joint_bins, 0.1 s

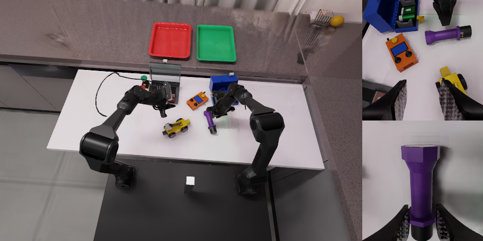R joints 13 112 -74 20 60 -11, 333 -140 73, -9 29 -95, 25 -92 -31, 28. L joints -15 83 -59 -51 49 95, 311 87 219, 32 -64 -70, -95 -23 -23, 35. Camera -179 37 995, 46 0 -89, 5 -100 2

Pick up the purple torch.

128 128 128 128 128 128 69 129 128 128 127 128 130 93
